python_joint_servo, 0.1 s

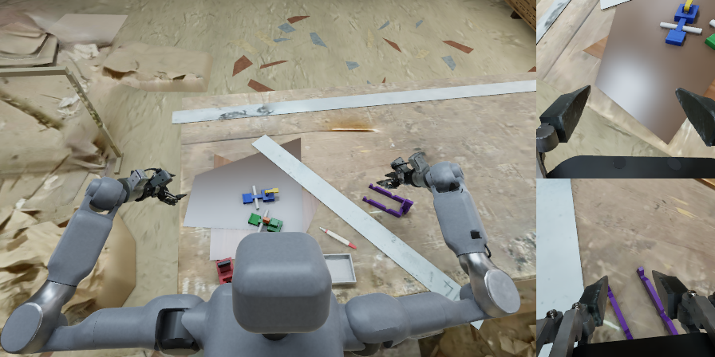R joints 9 10 -31 80 37 -41 -55, 581 -465 157, 52 28 -81, 62 -77 13, 51. L joints 66 -4 -47 -106 -45 31 51, 496 340 217, 57 -47 -67, -78 -57 -26, 88. Camera -113 31 1141, 57 -2 -82, 0 -100 2
right.servo_j([0.156, 0.182, -0.546, 1.405, 0.650, -0.723, -0.966])
right.gripper.move(0.051)
left.servo_j([1.150, -0.075, -0.825, -1.851, -0.781, 0.541, 0.895])
left.gripper.move(0.088)

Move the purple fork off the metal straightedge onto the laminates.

right.servo_j([0.336, 0.245, -0.667, 1.277, 0.386, -0.707, -1.240])
left.servo_j([1.206, 0.008, -0.931, -1.848, -0.723, 0.562, 1.075])
